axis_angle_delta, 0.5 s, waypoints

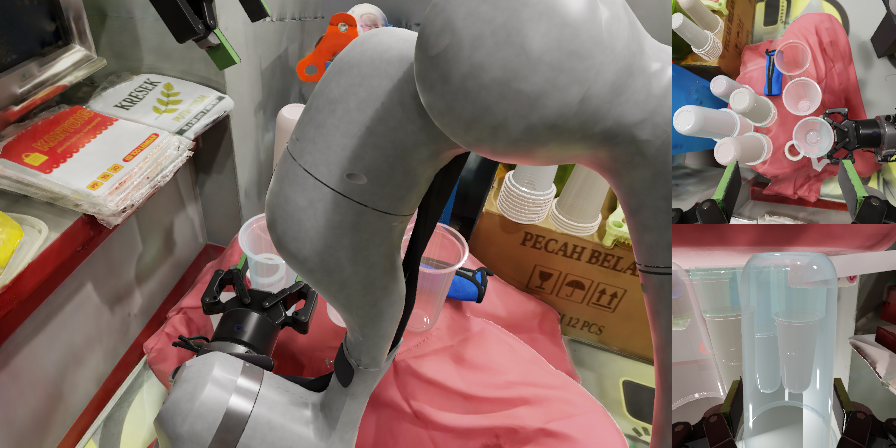R 453 89 107, 98 -21 -1, 21 98 1, 78. L 476 107 420, -1 -51 -86, -96 25 -14, 87. Camera -72 22 668, 73 -2 -68, 0 -100 3

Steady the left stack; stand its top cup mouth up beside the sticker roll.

right position: 0.2 0.3 -0.9; rotation: -0.31 -0.27 0.91 2.0; gripper: 7.8
left position: 0.0 0.0 0.0; gripper: 8.8
